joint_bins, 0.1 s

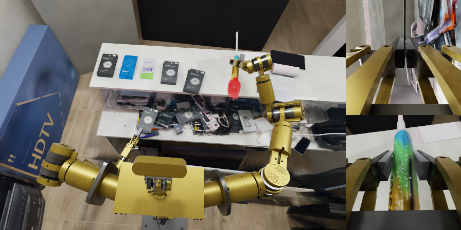R joints -11 54 53 -67 31 89 30, 782 -410 463, 71 -10 -70, -14 -99 0, 32. L joints 74 64 17 -80 74 90 -36, 388 194 159, 93 -35 -7, -6 6 -100, 3. Camera -142 -37 1464, 45 1 -89, 7 -100 2

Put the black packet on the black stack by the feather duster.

128 128 128 128 128 128 128 0 124 139 124 118 123 126 147 0
